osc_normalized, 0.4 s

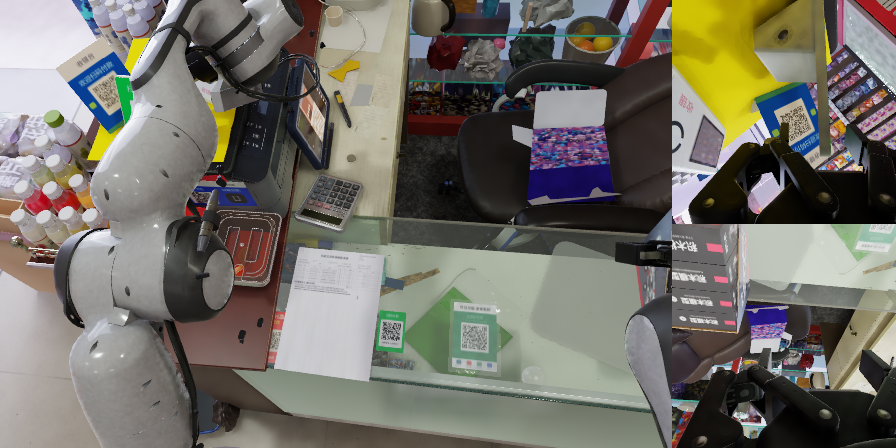R 349 -362 385, 49 -2 -87, 2 100 -2, 89. L 701 477 379, -1 87 -50, -75 33 58, 60. Camera 4 8 1104, 47 12 -87, 6 -99 -11

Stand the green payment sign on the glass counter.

[0.000, 0.000, 0.000, 0.000, 0.000, 0.000, -1.00, 0.004, -0.006, 0.002, -0.003, 0.000, 0.004, 0.99]
